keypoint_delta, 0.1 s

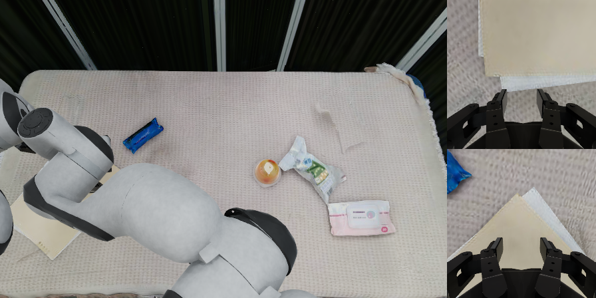R -364 822 255, -2 100 -2, 18 -1 -98, 50. L -527 826 365, 0 100 0, -57 0 -82, 40. Camera 870, 0 92 38, 100 0 0

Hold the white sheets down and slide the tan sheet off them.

R497506503508499499506501508 L500500500503500504497500496
